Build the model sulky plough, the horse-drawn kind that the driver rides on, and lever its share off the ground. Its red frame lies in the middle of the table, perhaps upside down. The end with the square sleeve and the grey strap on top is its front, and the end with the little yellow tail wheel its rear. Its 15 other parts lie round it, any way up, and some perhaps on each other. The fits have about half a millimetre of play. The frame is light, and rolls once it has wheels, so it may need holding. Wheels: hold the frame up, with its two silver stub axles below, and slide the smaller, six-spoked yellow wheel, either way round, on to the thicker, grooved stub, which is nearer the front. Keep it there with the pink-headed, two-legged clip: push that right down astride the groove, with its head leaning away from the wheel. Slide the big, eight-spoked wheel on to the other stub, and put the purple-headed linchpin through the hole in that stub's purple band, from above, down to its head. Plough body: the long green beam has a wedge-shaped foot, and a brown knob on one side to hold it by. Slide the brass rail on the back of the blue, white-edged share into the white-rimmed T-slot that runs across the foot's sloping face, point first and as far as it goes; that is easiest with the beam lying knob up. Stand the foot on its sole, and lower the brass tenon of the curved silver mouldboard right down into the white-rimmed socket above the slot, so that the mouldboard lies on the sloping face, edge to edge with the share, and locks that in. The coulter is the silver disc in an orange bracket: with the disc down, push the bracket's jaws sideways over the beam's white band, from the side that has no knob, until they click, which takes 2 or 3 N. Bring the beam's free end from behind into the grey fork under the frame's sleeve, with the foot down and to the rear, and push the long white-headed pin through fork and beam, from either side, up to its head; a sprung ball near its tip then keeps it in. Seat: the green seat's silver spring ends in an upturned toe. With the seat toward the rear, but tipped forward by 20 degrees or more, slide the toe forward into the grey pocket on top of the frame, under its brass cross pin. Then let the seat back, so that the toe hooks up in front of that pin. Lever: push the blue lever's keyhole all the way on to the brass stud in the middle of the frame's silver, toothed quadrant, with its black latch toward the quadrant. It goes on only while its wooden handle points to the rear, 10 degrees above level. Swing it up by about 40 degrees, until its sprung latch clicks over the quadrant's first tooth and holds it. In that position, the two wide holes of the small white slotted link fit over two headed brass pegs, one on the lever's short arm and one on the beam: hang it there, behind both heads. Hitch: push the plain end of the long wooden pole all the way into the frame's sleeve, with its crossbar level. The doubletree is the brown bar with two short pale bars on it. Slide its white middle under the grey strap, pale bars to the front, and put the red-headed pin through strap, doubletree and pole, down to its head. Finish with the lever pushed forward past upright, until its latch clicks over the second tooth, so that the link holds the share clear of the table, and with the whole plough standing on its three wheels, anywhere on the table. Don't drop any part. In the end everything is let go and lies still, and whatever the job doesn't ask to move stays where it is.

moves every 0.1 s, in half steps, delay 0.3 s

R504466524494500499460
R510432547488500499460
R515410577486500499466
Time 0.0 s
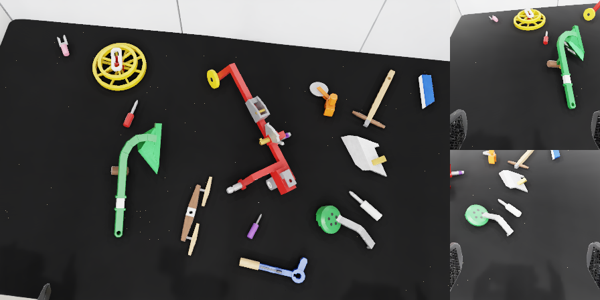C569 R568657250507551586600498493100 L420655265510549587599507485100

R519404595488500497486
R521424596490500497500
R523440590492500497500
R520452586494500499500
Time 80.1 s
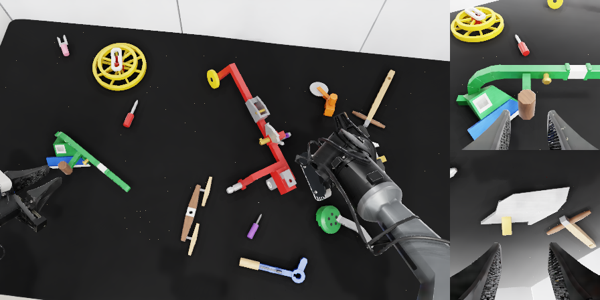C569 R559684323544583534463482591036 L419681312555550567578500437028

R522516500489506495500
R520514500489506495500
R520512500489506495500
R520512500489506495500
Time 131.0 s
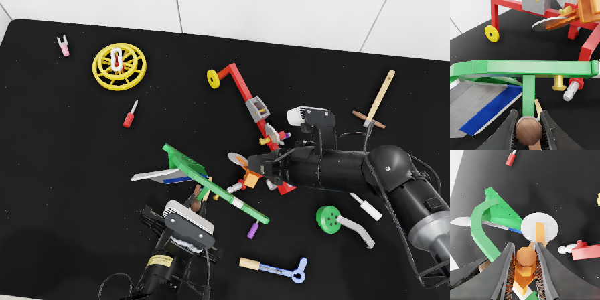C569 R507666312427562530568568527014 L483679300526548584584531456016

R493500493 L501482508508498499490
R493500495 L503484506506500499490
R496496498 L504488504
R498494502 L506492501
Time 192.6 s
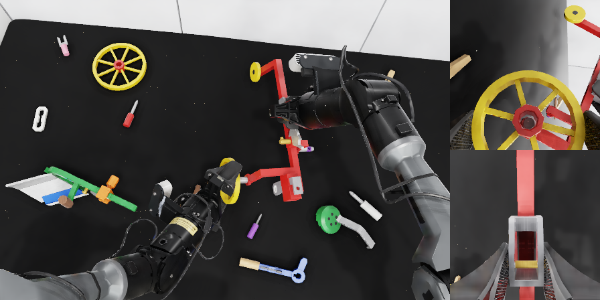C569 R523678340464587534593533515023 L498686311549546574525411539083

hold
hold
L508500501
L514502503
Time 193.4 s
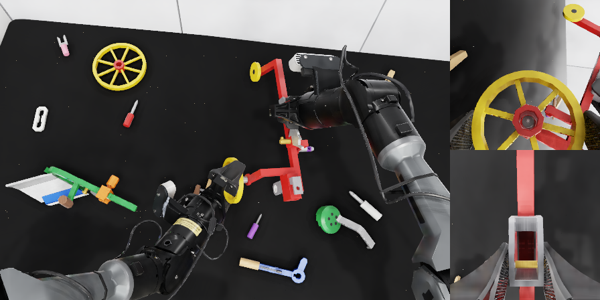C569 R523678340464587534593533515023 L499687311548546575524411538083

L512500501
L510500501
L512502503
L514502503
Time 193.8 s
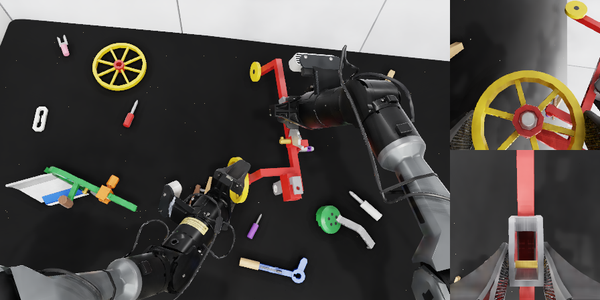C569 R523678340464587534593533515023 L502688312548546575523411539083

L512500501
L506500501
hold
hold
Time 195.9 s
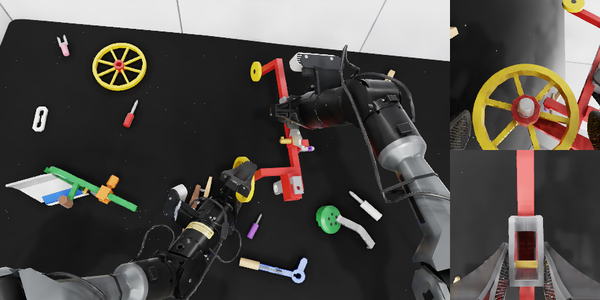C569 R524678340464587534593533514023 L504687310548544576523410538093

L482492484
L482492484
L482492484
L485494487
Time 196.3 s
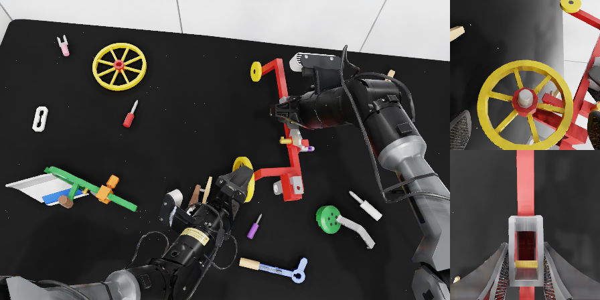C569 R524678340464587534593533514023 L502685307548544576523410538093

L489496491
L491498495
L492500497
L492500497
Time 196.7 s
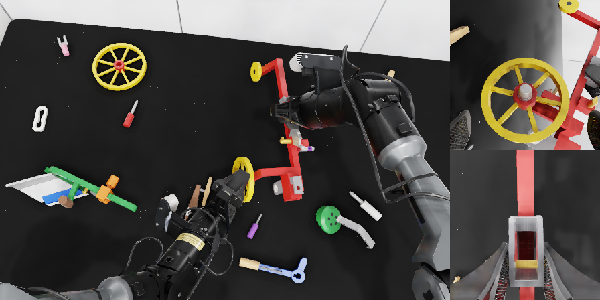C569 R524678340464587534593533514023 L500684305548544576523410538093

L492500499
L494500499
hold
hold
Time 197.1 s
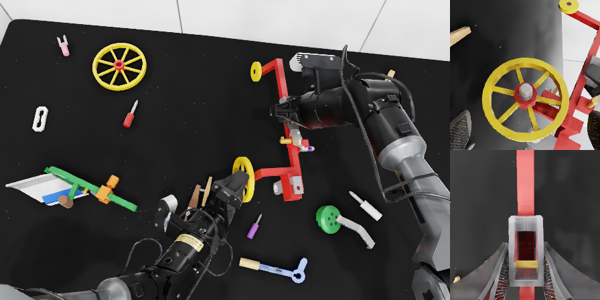C569 R524678340464587534593533514023 L500684305548544576523410538093

hold
hold
L490472501500506502460
L478444504501512506460
L472428503501516510460
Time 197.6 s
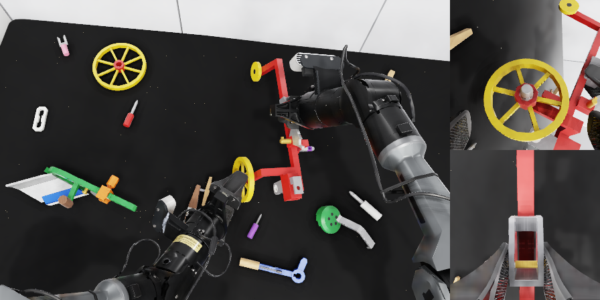C569 R524678340464587534593533514023 L499684305548544576523410538093

L480452500499514510478
L498466522505520514491
L512468547510526517500
L518470543511524513500
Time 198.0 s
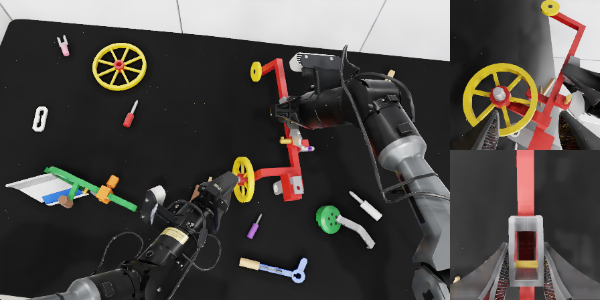C569 R524678340464587534593533514023 L497675305551543574526410535047

L513486553512522519500
L506506564510520523500
L503516572509520527500
L491524573507516529500
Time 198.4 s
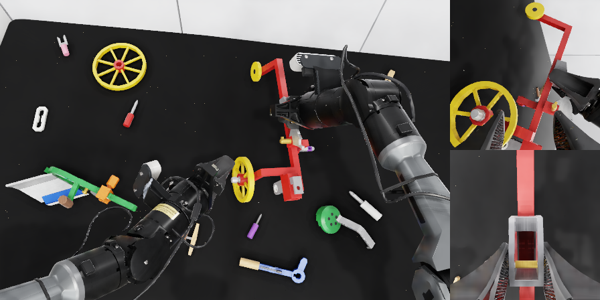C569 R524678340464587534593533514023 L495669312555544571536411528038

L478530570503514532500
L471534571503512532500
L478526548502510524500
R487498485496504496490 L472526547500506522500
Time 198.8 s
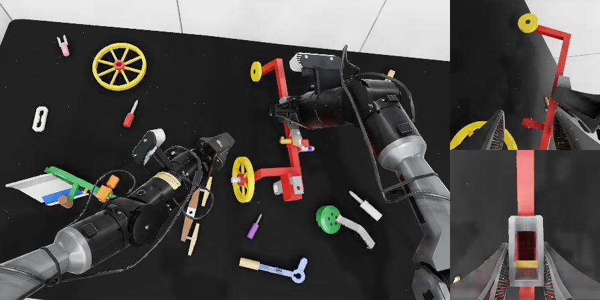C569 R524678340464587534593533514023 L494671324554548569550416520038

R473498470493508493490 L462528550498504524500
R462496457493510491490 L453532559499504530500
R473494466495506492490 L462526546500502524500
R470490457497508490490 L458526542500502524500
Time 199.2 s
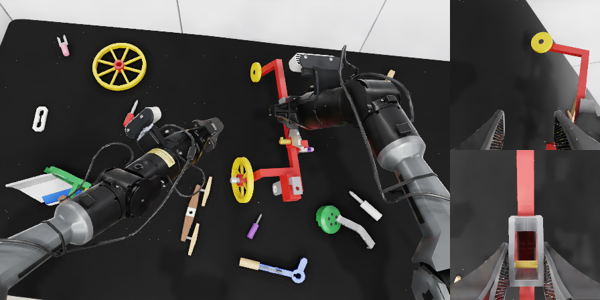C569 R523678339465587533594533513023 L489675333550554568561423516038

R463488445499512486490 L450526547500500526500
R456486434499518484490 L441528554499500530500
R467488451499514488490 L454522541498500524500
R471484450503516490490 L451522537498496522500
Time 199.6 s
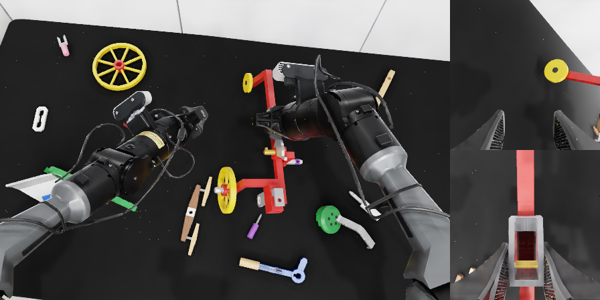C569 R516677333470590532595530507023 L481679341543560568570431516038

R471480446509518489490 L441524540498494524500
R466474437511522487490 L430526547499492528500
R474478454511516491490 L443520537498494522500
R490484477507510493490 L441518536498494520500
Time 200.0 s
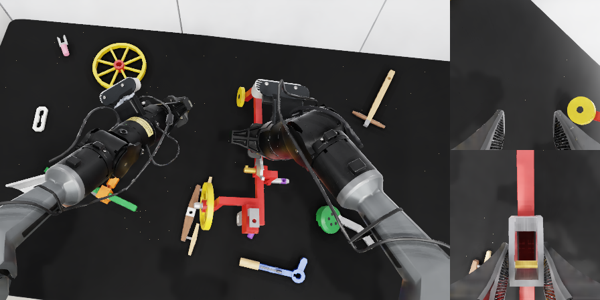C569 R509675323478592533597524498023 L472682347535564568579440515038

R501492492506504495490 L433518538498492522500
R506496497504502496490 L424520543496492526500
R506496499504500496490 L439516534498494520500
R504496500504500496490 L435516530498492520500
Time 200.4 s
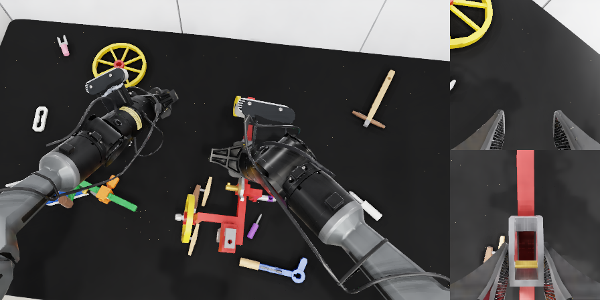C569 R504671316484591538597521491023 L463685353526568569585450518038

R504496500504498496490 L427516533498492524500
R504496500504498496490 L417514538497490528500
R504496500 L434512528498492520500
R504498500 L430510527498490520500
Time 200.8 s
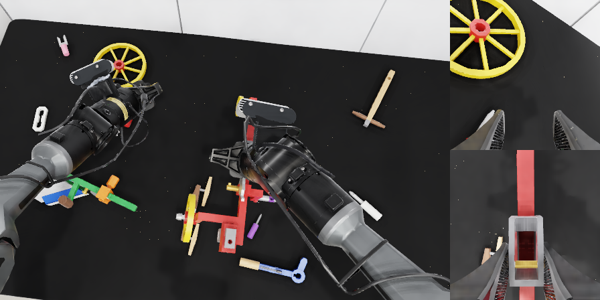C569 R504671315486591539597520490023 L453688358516570569589460521038

L422510527498490522500
L411508532498488524500
L430506525498488520500
L428506523498488520500
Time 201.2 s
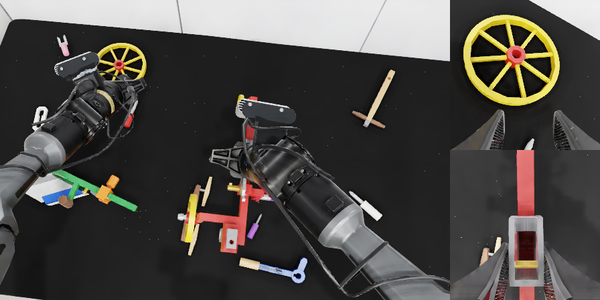C569 R505671316486591540598519491023 L443689362507572569592469524038

L418504522498486522500
L408504525498486524500
L425502519498488520500
L433500534498488518500
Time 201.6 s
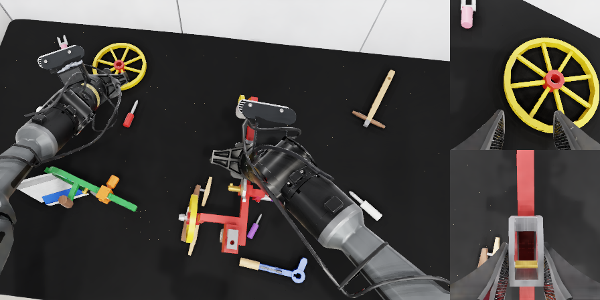C569 R505671315487591540598518491023 L432690366496572569594479528038

L438498546500488518500
L439496552500490518500
L451498537497492514500
L459500532497494512500
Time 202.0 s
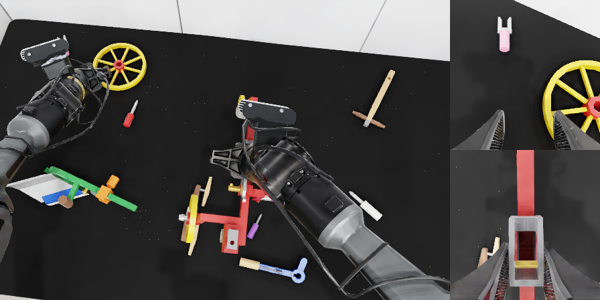C569 R505671315487591540598518491023 L420691371484571568594489533038

L469502531497494508500
L475502530496494504500
L474502527496492504500
L476504520496494504500
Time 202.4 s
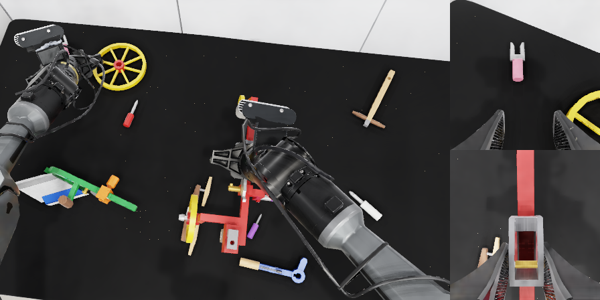C569 R505671315487591540598518491023 L414690378478570568594496535038

L478504518496494504500
L479504516496494504500
L481502516496494504500
L481502514498494502500
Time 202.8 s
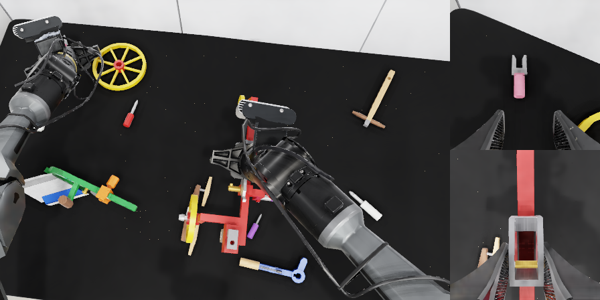C569 R505671315487591540598518491023 L412690382476570568593497536038

L483502510498494502500
L484502505
L488502501
L490502501
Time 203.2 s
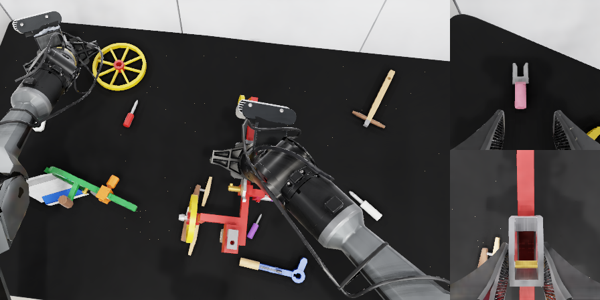C569 R505671315487591540598518491023 L411691385475570567593499536038

L490502501
L490502501
L490502499
L494502499
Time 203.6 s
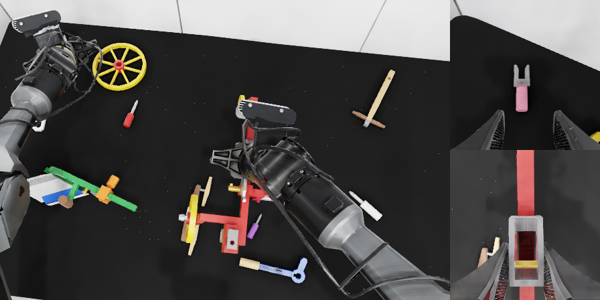C569 R505671315487591540598518491023 L410691385474570567593499537038

L496500500
hold
hold
hold
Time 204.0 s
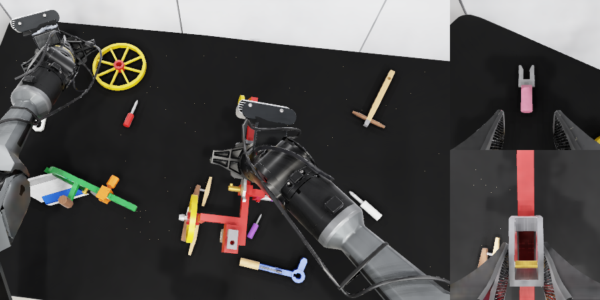C569 R505671315487591540598518491023 L409691385473570566592500538038

hold
L497516508
L493528515
L492534519
L494522517
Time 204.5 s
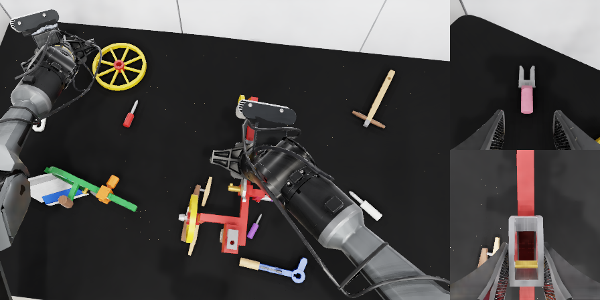C569 R505671315487591540598518491023 L409691385473570566592500539038

L498514518
L500508520
L500506520
L500506518
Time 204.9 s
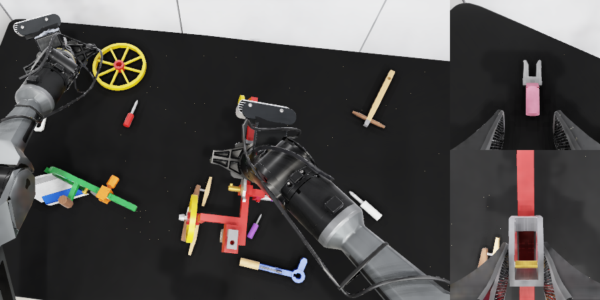C569 R505671315487591540598518491023 L407697387472572564592501540038

L500506516
L500506516
L500506518
L501502516
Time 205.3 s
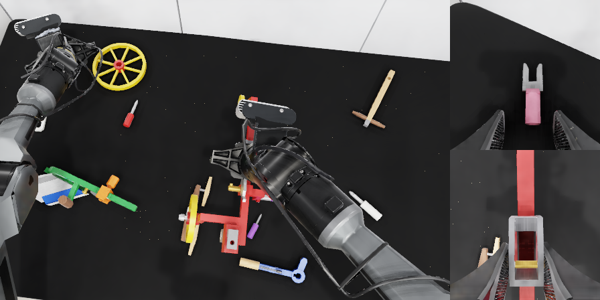C569 R505671315487591540598518491023 L406699389471571564592500540038

L505498512
L507496507
L507496505
L507496505
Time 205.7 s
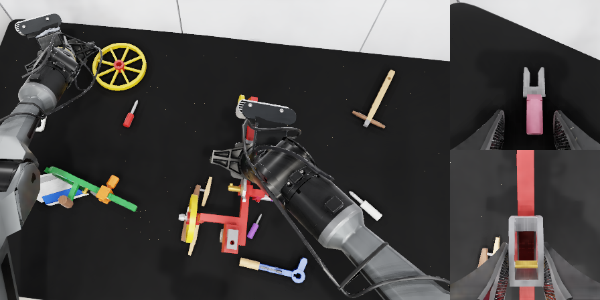C569 R505671315487591540598518491023 L405701390471571564592501540038

L507496505
L505496506
L504498504
hold
L502500500500502500463
